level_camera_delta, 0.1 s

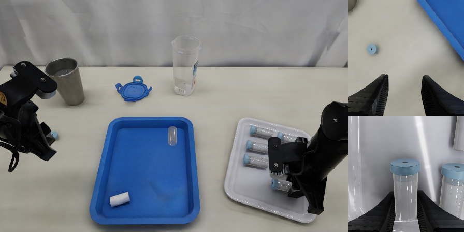R 266 488 242, -3 100 -1, 22 1 98, 22. L -254 354 283, 1 92 40, 77 25 -59, 36. Camera 506, 0 73 68, 100 -1 0

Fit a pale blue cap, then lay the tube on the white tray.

R500500500500500500514 L500500500500500500499
